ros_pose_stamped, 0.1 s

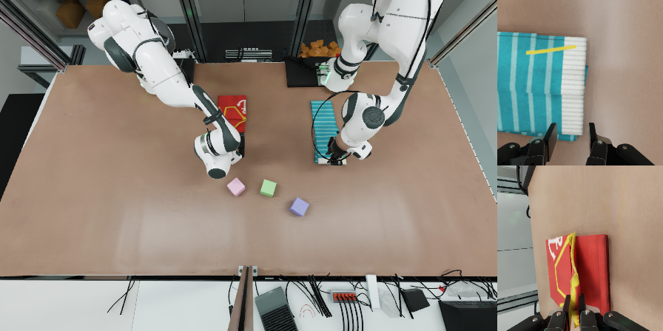R 308 -88 55, -86 6 -50, 50 -3 -87, 12. L 484 401 73, -1 0 -100, 100 2 -1, 40. Camera 824 29 937, -33 -2 -94, 0 100 -2
right_pose: {position: {x: 0.3078, y: -0.0878, z: 0.0546}, orientation: {x: -0.631, y: -0.593, z: 0.342, w: 0.365}}
right_gripper: {position: 0.0119}
left_pose: {position: {x: 0.4839, y: 0.4013, z: 0.0733}, orientation: {x: -0.698, y: -0.716, z: 0.002, w: 0.001}}
left_gripper: {position: 0.0397}

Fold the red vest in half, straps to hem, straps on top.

right_pose: {position: {x: 0.3060, y: -0.0883, z: 0.0566}, orientation: {x: -0.631, y: -0.593, z: 0.342, w: 0.364}}
right_gripper: {position: 0.0001}
left_pose: {position: {x: 0.4841, y: 0.4011, z: 0.0733}, orientation: {x: -0.698, y: -0.716, z: 0.003, w: 0.001}}
left_gripper: {position: 0.0402}
